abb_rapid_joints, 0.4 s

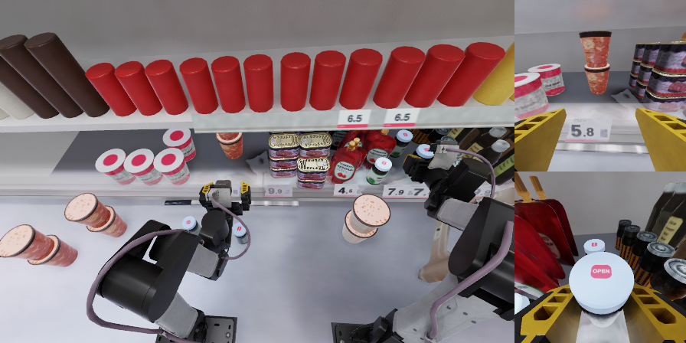R joints -31 112 57 35 -27 -8, 483 -430 102, 95 -4 -30, -5 -100 -3, 42. L joints -17 101 16 80 -19 -1, 380 171 102, 100 3 -7, 3 -100 -1, 93. Camera 26 9 700, 56 10 -82, 5 -100 -8
T_ROB_R: MoveAbsJ [-30.8,111.7,56.8,34.7,-26.6,-8.2], vmax, fine, tool0;
T_ROB_R: g_MoveTo 42.0;
T_ROB_L: MoveAbsJ [-16.7,100.7,15.7,80.5,-18.9,-0.9], vmax, fine, tool0;
T_ROB_L: g_MoveTo 92.8;

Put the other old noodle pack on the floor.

T_ROB_R: MoveAbsJ [-30.9,110.6,56.4,35.6,-27.1,-8.7], vmax, fine, tool0;
T_ROB_R: g_MoveTo 36.1;
T_ROB_L: MoveAbsJ [-18.0,107.9,27.2,76.8,-25.0,-1.6], vmax, fine, tool0;
T_ROB_L: g_MoveTo 94.0;
